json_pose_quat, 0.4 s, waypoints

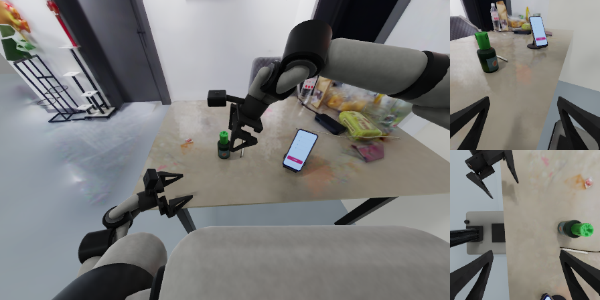R 393 37 257, 2 44 -90, 100 -1 1, 89. L 329 195 97, 49 -85 -18, -87 -50 0, 89. Base. Camera 64 58 543, 70 0 -72, -1 -100 -1
{"right": {"position": [0.393, 0.037, 0.257], "rotation": [0.154, -0.691, -0.687, -0.164], "gripper": 0.089}, "left": {"position": [0.329, 0.195, 0.097], "rotation": [0.320, 0.663, -0.385, 0.556], "gripper": 0.089}, "base": [0.000, 0.000, 0.000]}

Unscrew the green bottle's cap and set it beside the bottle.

{"right": {"position": [0.394, 0.037, 0.257]}, "left": {"position": [0.330, 0.195, 0.097], "rotation": [0.320, 0.663, -0.384, 0.557], "gripper": 0.090}, "base": [0.020, -0.003, 0.000]}
